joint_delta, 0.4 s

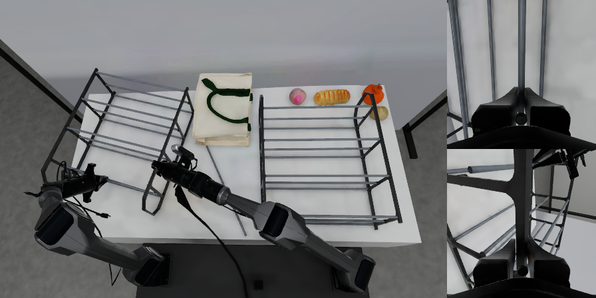R joints 59 149 -127 3 11 81, 325 318 180, 40 79 -47, 12 46 88, 15. L joints 55 114 -68 -40 48 9, 300 550 106, 46 -22 -86, -84 22 -50, 7. Camera 18 7 1084, 38 8 -92, 2 -100 -8

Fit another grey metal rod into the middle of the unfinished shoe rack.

R500505486494526503485 L498499508480482521493
